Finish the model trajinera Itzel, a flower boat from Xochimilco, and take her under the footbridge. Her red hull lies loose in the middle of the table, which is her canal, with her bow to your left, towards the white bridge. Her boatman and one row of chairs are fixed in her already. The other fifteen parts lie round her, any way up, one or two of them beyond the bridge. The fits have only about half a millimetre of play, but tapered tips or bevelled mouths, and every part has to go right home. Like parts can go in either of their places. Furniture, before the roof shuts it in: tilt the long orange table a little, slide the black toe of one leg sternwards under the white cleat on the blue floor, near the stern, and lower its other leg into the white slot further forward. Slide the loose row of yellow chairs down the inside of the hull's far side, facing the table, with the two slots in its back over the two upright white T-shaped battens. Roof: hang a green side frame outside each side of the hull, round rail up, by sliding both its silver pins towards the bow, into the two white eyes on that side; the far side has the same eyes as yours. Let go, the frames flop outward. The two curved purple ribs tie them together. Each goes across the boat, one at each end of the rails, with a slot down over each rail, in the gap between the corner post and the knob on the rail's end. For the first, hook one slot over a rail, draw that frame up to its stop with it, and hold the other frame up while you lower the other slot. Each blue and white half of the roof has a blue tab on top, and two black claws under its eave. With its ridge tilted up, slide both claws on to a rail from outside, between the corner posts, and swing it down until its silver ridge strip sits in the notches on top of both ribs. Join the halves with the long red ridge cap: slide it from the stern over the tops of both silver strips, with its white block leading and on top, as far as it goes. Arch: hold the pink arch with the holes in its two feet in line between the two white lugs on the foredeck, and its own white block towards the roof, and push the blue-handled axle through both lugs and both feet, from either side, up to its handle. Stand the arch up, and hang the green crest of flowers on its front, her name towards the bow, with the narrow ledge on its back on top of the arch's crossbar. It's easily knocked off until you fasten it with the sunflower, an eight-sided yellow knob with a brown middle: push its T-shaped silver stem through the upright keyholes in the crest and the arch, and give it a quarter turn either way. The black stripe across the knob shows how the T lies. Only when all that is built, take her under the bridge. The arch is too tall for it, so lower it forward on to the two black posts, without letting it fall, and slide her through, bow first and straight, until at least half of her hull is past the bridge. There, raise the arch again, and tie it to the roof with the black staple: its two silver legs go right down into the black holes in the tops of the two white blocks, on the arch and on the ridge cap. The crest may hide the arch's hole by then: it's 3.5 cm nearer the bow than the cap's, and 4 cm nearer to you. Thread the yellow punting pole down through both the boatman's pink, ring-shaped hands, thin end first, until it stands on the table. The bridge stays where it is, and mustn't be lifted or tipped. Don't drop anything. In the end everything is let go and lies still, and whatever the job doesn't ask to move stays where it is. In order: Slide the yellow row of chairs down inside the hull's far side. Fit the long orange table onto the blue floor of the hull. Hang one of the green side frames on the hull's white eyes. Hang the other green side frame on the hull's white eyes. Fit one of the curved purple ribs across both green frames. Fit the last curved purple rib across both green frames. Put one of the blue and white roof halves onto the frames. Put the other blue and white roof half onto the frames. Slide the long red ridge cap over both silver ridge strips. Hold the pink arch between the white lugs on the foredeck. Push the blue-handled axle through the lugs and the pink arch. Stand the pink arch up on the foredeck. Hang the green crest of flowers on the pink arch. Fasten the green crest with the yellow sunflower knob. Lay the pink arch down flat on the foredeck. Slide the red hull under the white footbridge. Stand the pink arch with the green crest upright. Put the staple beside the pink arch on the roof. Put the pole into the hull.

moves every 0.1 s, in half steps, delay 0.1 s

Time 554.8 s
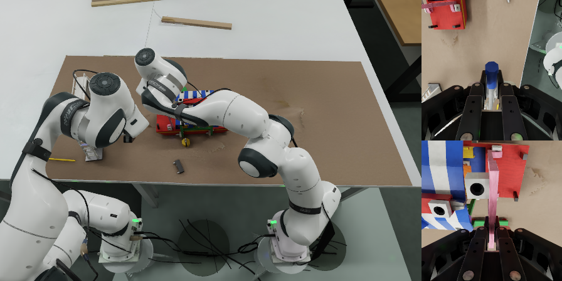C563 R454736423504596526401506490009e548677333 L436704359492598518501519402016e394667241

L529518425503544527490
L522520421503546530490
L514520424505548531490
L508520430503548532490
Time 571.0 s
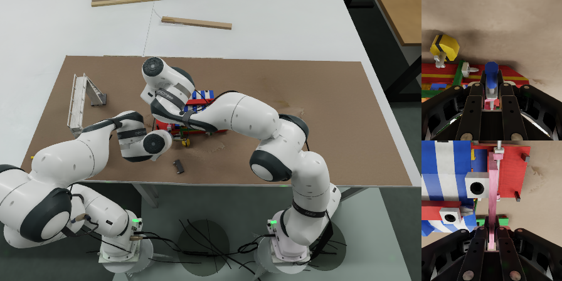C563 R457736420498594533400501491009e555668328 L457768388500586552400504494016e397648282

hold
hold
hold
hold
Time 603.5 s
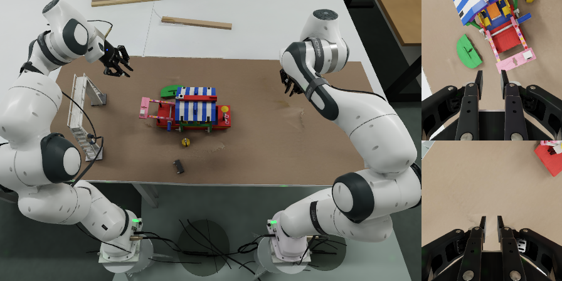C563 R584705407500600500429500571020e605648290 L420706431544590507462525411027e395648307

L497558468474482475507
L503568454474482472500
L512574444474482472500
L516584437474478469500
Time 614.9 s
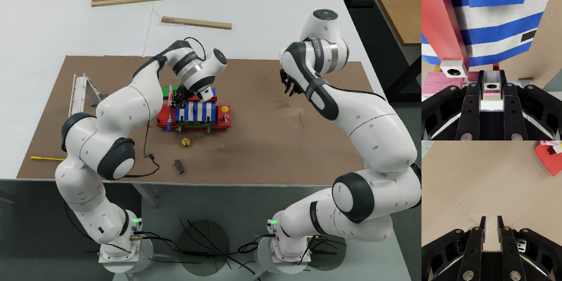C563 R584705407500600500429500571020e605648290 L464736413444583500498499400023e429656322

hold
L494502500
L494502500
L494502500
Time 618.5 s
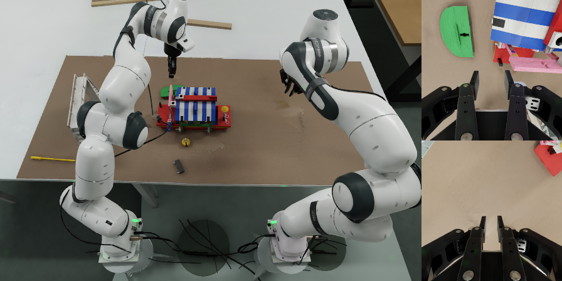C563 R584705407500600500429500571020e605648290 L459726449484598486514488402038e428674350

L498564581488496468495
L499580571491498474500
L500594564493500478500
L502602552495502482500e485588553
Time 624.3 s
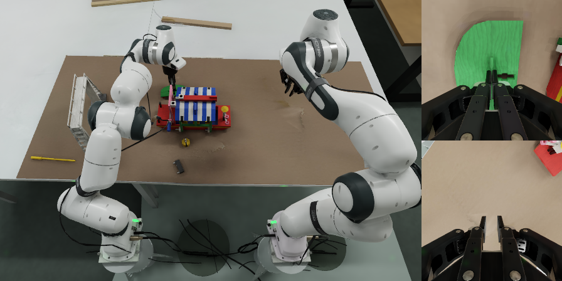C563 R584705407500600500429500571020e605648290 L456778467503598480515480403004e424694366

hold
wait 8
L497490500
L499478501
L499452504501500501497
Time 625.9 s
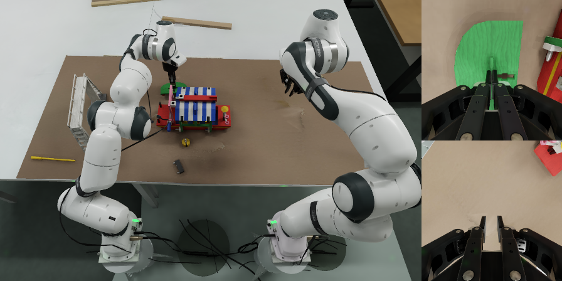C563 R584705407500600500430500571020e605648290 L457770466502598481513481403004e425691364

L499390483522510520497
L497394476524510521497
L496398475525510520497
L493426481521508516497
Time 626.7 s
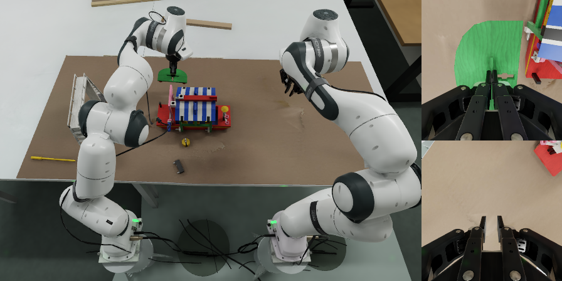C563 R584705407500600500430500571020e605648290 L459742462485599500503501400004e428674350

L500428479525514511497
L500424479526516513497
L501422477529518512497
L508416467532522515497
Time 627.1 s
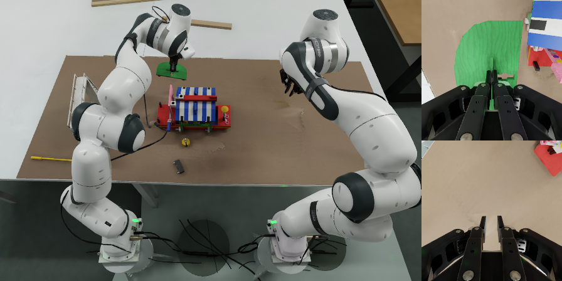C563 R584705407500600500430500571020e605648290 L460731460479597512495511401004e427667342

L513414458535524515497
L510430458530522511497
R477496499494510500500 L515434449532526509497
R456490496490520499500 L516436442533530511497
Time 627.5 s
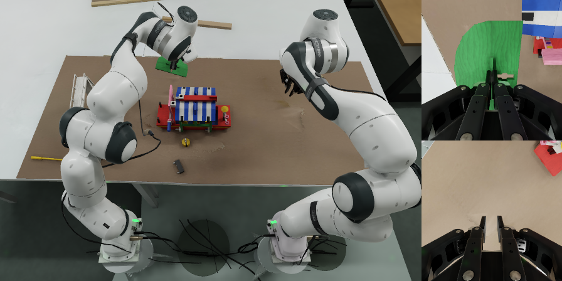C563 R583705407500600500430500571020e604648290 L462719456474593527483523404004e425659331

R454490494490520499500 L515450449529526507497
R437486495486526498500 L523454438529528507497
R426484493482532500500 L528456432532530507497
R433486494483530498500 L527464439527528505497
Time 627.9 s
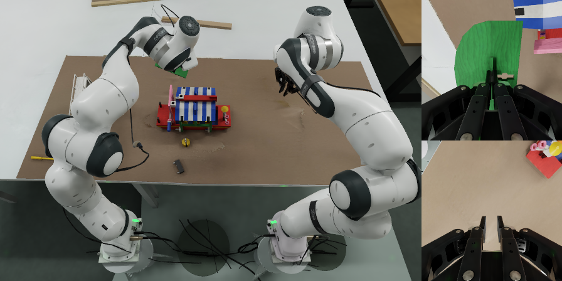C563 R576703406498600496438502579020e603647292 L464711450474587542470533411004e419653320

R427484495483532498500 L535466427529532504497
R422482495480536498500 L538466421530534505497
R435482496483532498500 L533472430527530503497
R430482497483532498500 L538478421527532503497
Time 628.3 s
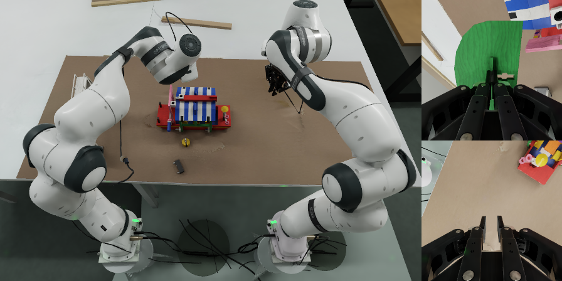C563 R566701404496599490450507586020e600647297 L468707442476581553458541419004e413649311

R428480497480536498500 L540480415529536504497
R433482497483532498500 L538484421527532503497
R429482499483532498505 L543486412526534501497
R428482497481534497505 L544488408526536501497
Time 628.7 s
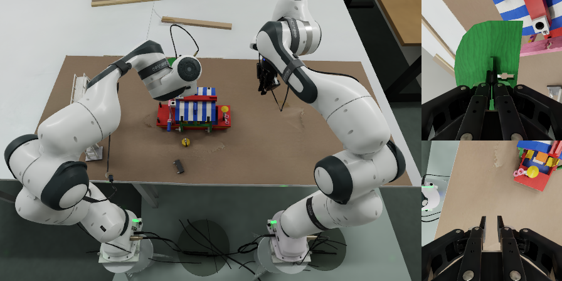C563 R553698403492598483466514593020e595648304 L473705431483574565445548432004e405647300

R433482497483532498505 L541490414524536503497
R429482499481534497500 L544492408524538503497
R425480498481536497500 L547492405524540503497
R432482498483534498500 L543492412523536501497
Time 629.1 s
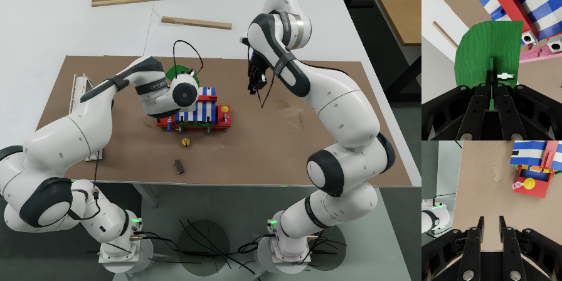C563 R542696401488596476482521596025e592649309 L478705420493567574433552446004e398647291

R426482499483534498500 L544494408523538501497e454514428
R425480498481536497500 L547496405523540501497e454516428
R433482500483532498500 L541496414521536500497
R429482499481534497505 L539500414520538502497
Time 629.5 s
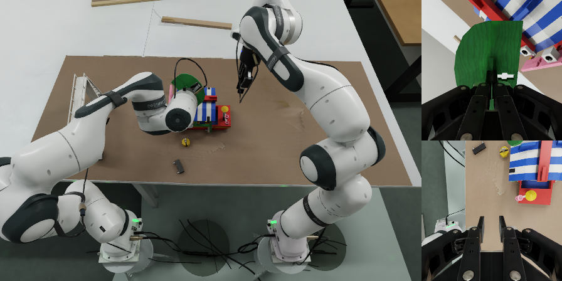C563 R530693400482594471499529596025e588650314 L485705408505561579425554463004e391648284

R423480499481536497505 L538502411521540503497
R433482500484532497505 L536504420519536503497
R429482499481534497500 L538512418519536503497
R422482498481538497500 L539520417519538503497
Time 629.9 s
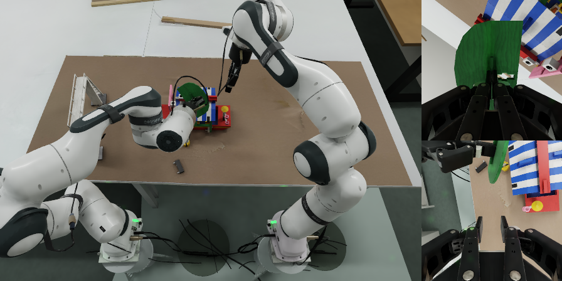C563 R519690399476592467514536592030e585652318 L490707398517555581419555480004e386650277

R435484498483532498500 L535520430514534502497
R436496497484530497500 L530520439513530501497
R439506497487528497500 L524516449510524501497
R442510496489526498500 L523514456510522501497
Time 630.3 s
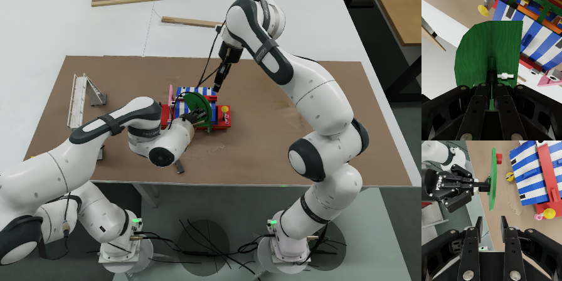C563 R508688397471589464528544585030e582653321 L493711390528551581416554495004e384652274

R455510503493520499500 L519508466508516499497
R469518502496514499500 L518506471508514499497
R477524501499510499500 L517504472507514501497
R482530500499508499500 L517504472506514500497
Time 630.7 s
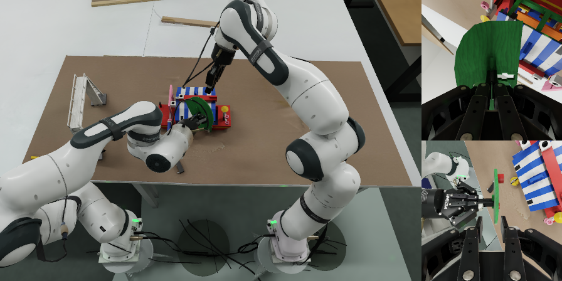C563 R502689395469587462535547581030e581654321 L495713386532550580415553501004e383652273

R484530497500508500500 L515502474506512500497
R489526498500506500500 L514500478506512500497
R493524496 L512498481506510500497
R495522493 L512496484504508498497
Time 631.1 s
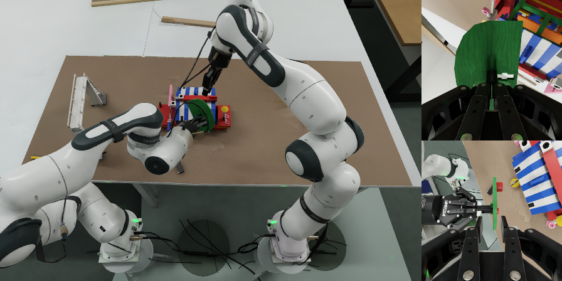C563 R499692395469587462536548580030e581654321 L496715385535550580415552505004e383652273

R497524492 L510496485505506497497
R498522490 L510494485505506497497
R499518492 L510494485504506498497
R501512493 L508496485503506500497
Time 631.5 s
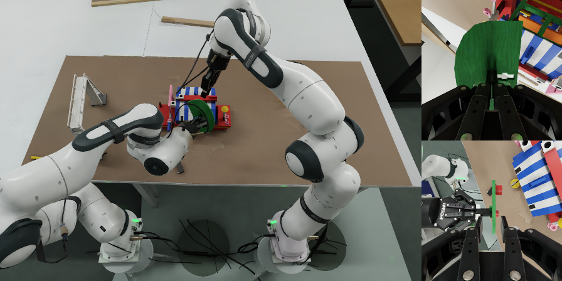C563 R498695394469587462536548580030e580654321 L496715384536549580415553506004e383652272

R502508494 L505496491
R504506496 L501498496
R504506496
R505504497
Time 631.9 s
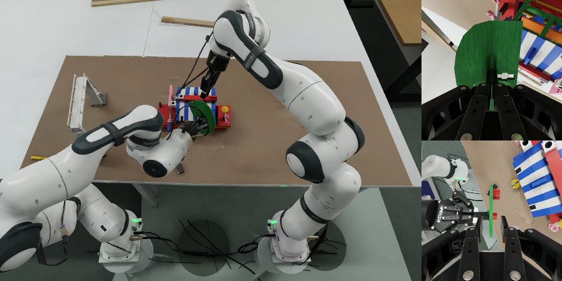C563 R498695394468587462537548580030e581653320 L497714382538548579415553508004e383653271

R505504497
R506502500
R504502501
R504502504
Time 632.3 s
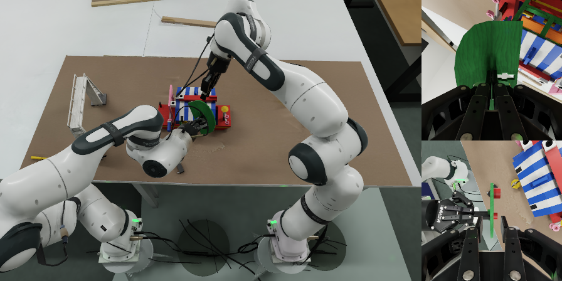C563 R498696393467587463538548579030e582653318 L497714382538548579415553509004e383653271

R503502505
R502502504
R502500504
hold
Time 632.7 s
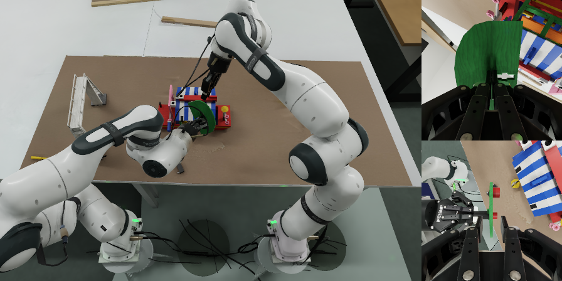C563 R498696393467587463538548579030e582652318 L497714382538548579415553509004e383653271

hold
R496510496
R491522489
R492520491
R492524488
R495524488503500500500
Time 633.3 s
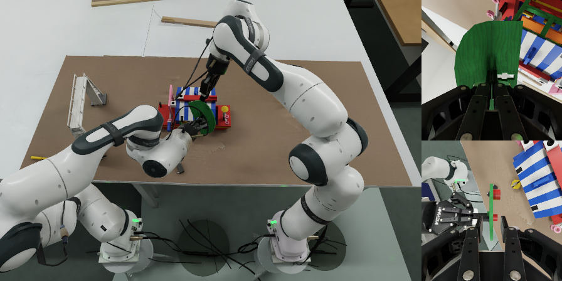C563 R497698393467587463538548579030e582652318 L497714382538548579415553509004e383653271

R496520489
R498518487
R499516486
R499516486
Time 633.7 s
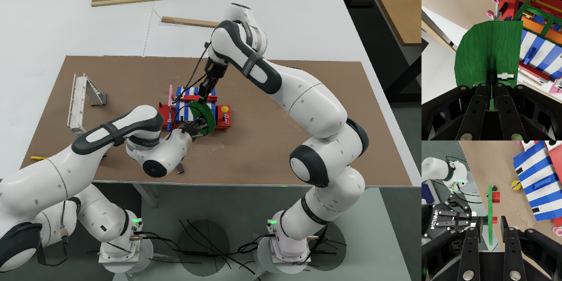C563 R496701392467587463538548579030e582652317 L497714382538548579415553509004e383653271

R499516486
R498516487
R498516487
R498512490
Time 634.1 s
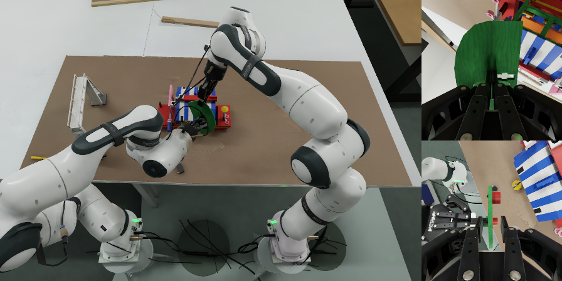C563 R495703391467587463539548579030e583652316 L497714382538548579415553509004e383653271

R499508492
R501504493
R502502494
R502500494
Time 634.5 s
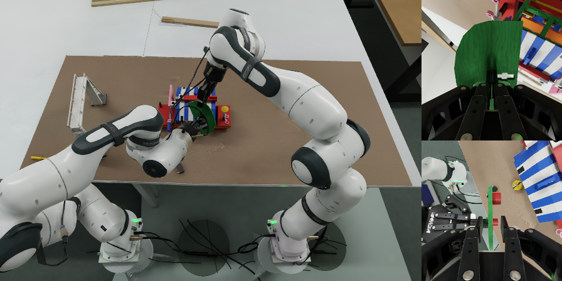C563 R495704390467587463539548579030e583652316 L497714382538548579415553508004e383653271

R502500494
hold
hold
hold
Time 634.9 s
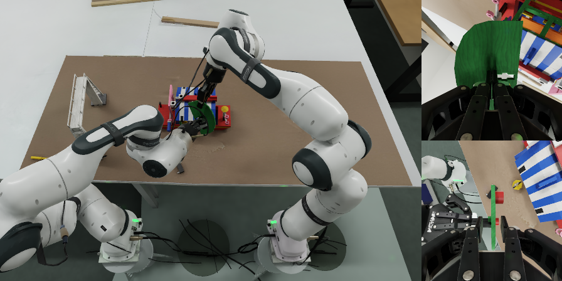C563 R495704389467587464538547580030e583651315 L497714382538548579415552508004e383653271

hold
hold
hold
R499500501500500500470
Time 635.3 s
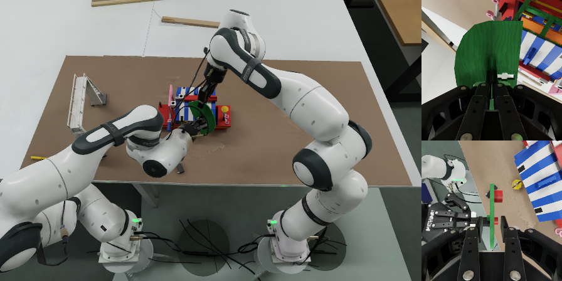C563 R495704389467587464538547580030e583651315 L497714382538548579415553508004e383653271

R499500501500500500470
R499500501500500500471
R499500501500500500485
R497500500500500500493
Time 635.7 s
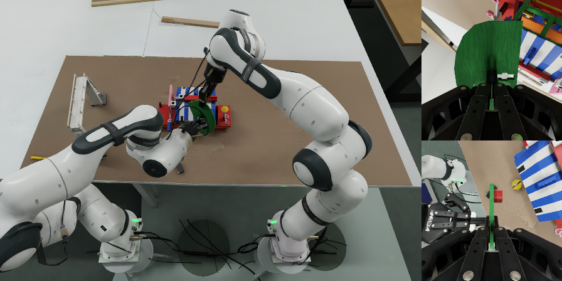C563 R495704389467587464538547580007e583651315 L497714383538548579415553509004e383653271

R497500500500500500493
R497500500500500500494
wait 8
L500500500500500500514
L500500500500500500514
L500500500500500500514
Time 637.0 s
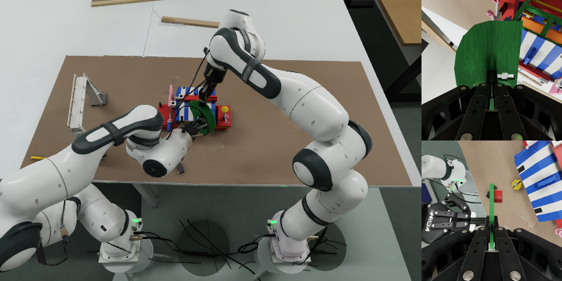C563 R495704390467588464538547580007e583651315 L497714383538548579415552509008e383653271

L500500500500498500505
hold
hold
hold
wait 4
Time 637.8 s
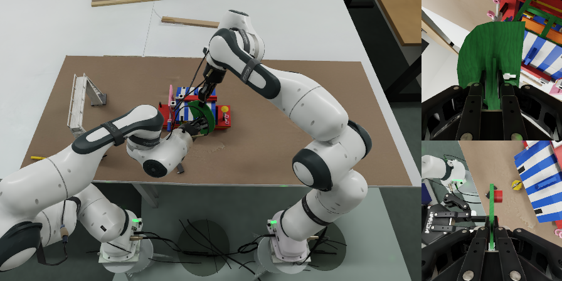C563 R495704389467588464538546580007e583651315 L497714382538548579415553509017e383653271

L491492486
L485484471
L472466454498490490500
L457450437495480482500
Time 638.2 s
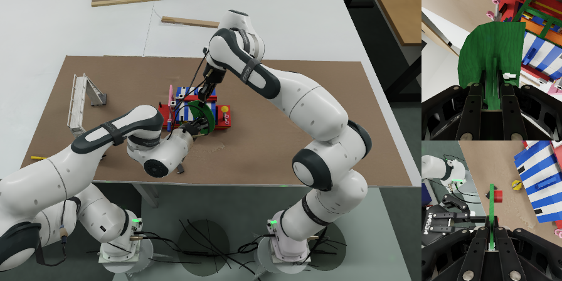C563 R495704389467588464538547580007e583651315 L497713382536549579415553506017e382653271

L457456443496482483500
L453458448496476480500
L452464458494470476500
L452466463491464471500
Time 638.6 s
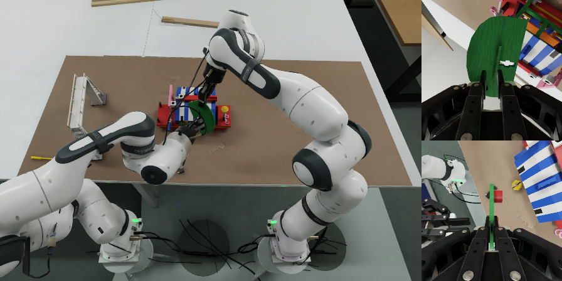C563 R495704389467588464538547580007e583651315 L494706375532549581420560494017e374658267

L457466464491460465500
L460464467492458464500
L463460470493456462500
L464456474493456462500
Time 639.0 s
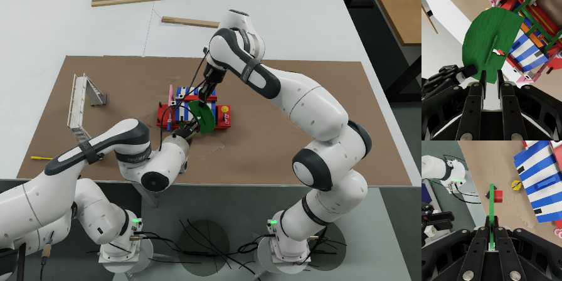C563 R495704390467588465538546580007e583651315 L488702371522551583433570476017e370661262

L466454475493456462500
L466452478495456461500
L466452481495454461500
L466452484496454459500
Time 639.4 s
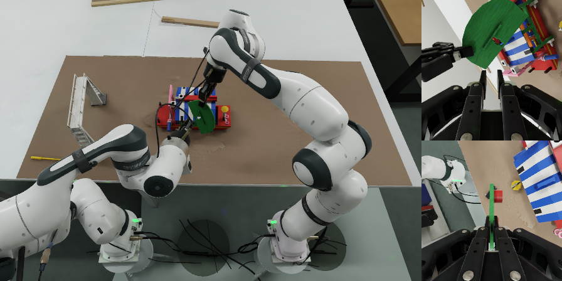C563 R495704390467588465538546580007e583651315 L484697366513553584452578459017e369664259

L468452485498454460500
L467452486498452460500
L467454486499452462500
L465454488499452462500
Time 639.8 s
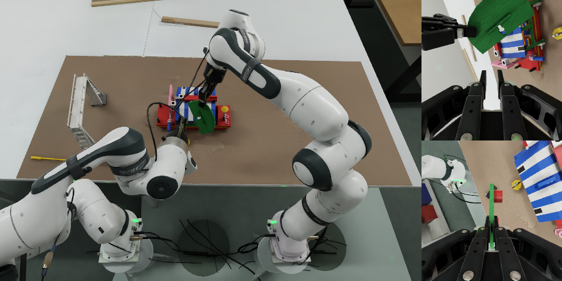C563 R495704390467588464538547580007e583651315 L480692363504555583477582447017e370665255

L464456489500452460500
L461458490500452460500
L460458491502452462500
L458460493503450460500
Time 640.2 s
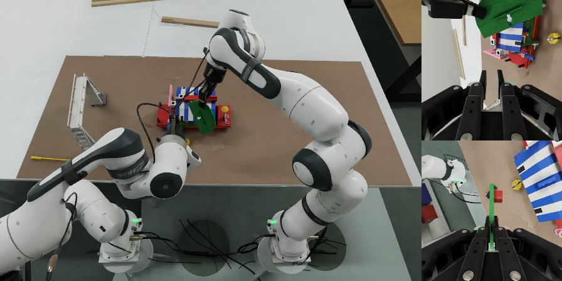C563 R495704390467588464538547580007e583651315 L475688361495558581503581442017e373666252

L458460493503450460500
L458464493505450461500
L457464494505450461500
L457466494505450461500
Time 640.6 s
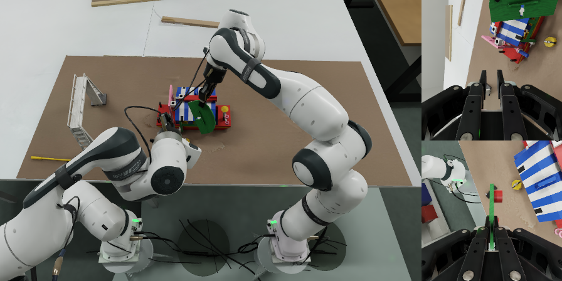C563 R495704390467588464538547580007e583651315 L470684359488561578530577444017e376667248

L454466494506450463500
L453468496506448463500
L453468496508448461500
L453470496509448463500
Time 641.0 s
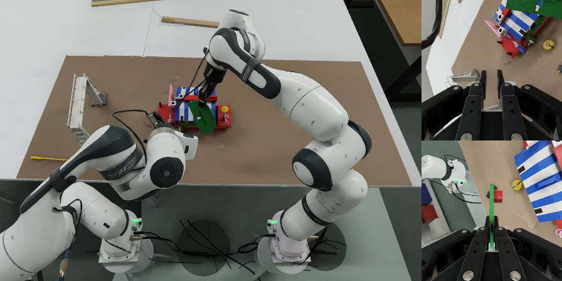C563 R495704389467588464538547580007e583651315 L464681357481565574554570453017e379668245

L452472497509448463500
L452472497509448463500
L452474497509446463500
R489482506510490495494 L450474499511446464500
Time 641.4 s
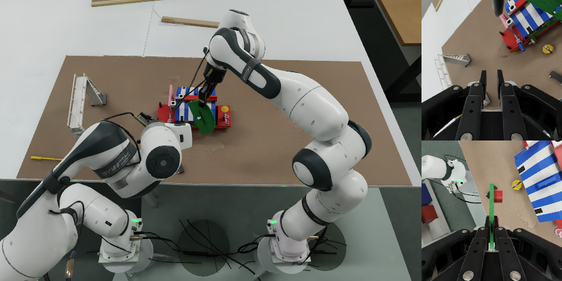C563 R495704389467587464538547580007e583651315 L458679356475569568574559468017e383669242

R477466511521478492494 L450474499511446464500
R468456518530468487494 L448476499512446465500
R463456524536462484494 L448476499512448465500
R472472523529470485494 L459480501511460472500
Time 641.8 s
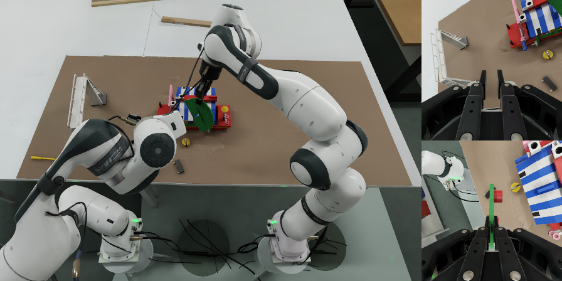C563 R492699390472591469532540586007e581652316 L452678355471572562588546488017e387671239

R471484527526470486494 L460480502511462475500
R472492531526470486494 L460482502511462475500
R472494531525468487494 L460482502510464477500
R477496525521476489494 L468482503509472481500
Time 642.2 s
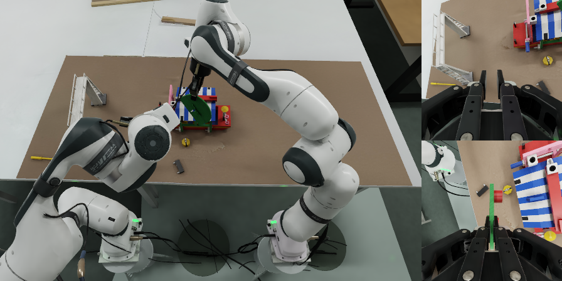C563 R488695391481595476523528593007e576654319 L448677355469575559593537503017e391672237

R479496521518478492494 L471482506509474484500
R481498521516480490494 L472484505509476484500
R483496519516478490494 L472484505509476484500
R481496518516478490494 L472484505509476484500
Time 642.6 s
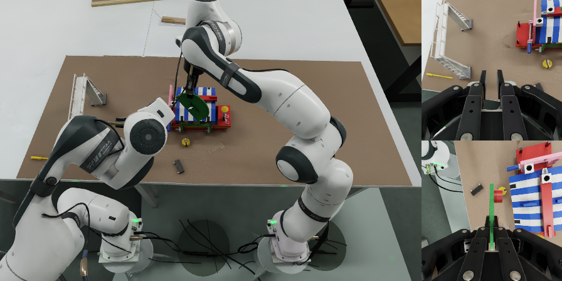C563 R484694393486597481516522596007e572656322 L445676354468576556594531512017e393672236

R480496520518478492494 L471484506509476484500
R480498520518480492494 L471484506509476484500
R485498516515484492494 L475486504509480487500
R491498513511486494494 L480486504509484490500
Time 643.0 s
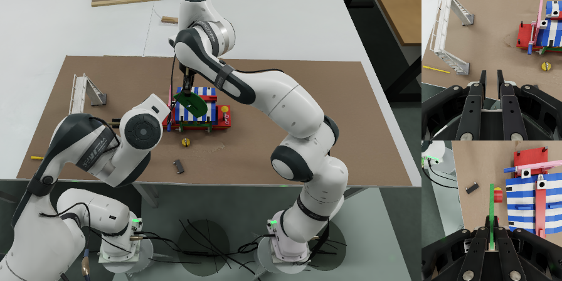C563 R482694394489598485510516598007e569658324 L443676355468578554595526519017e394673236

R495498512510490495494 L483486504509488492500
R496500510508490497494 L485486505508488494500
R498500509508492497494 L485488505508490494500
R499500507508492497494 L485488505508490494500
